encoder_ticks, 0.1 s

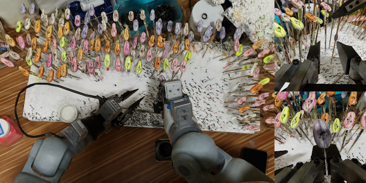R joints -75 63 -13 115 38 -27 45, 385 -63 223, 74 12 -66, 14 -99 -2, 3. L joints 81 -65 -10 -95 -5 -6 30, 360 2 205, 55 -77 -34, -82 -58 0, 26. Camera 112 26 1210, 25 -2 -97, -8 -100 0
1192,2766,1901,3361,2481,1737,2564,3,2975,1305,1935,968,1990,1984,2386,26

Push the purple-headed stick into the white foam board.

1224,2761,1874,3355,2494,1724,2565,0,2975,1305,1935,968,1990,1984,2386,25
